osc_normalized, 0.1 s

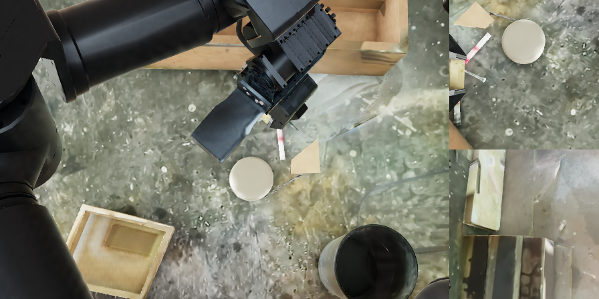R 565 -226 113, 95 16 -28, 16 -99 -2, 107. L 370 77 69, -2 -1 -100, 69 72 -2, 32. Camera 154 192 842, 20 -7 -98, -1 -100 7

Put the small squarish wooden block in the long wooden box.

[0.000, 0.000, 0.000, 0.000, 0.000, 0.000, -1.00, 0.002, 0.005, 0.083, -0.001, 0.004, 0.092, 1.00]
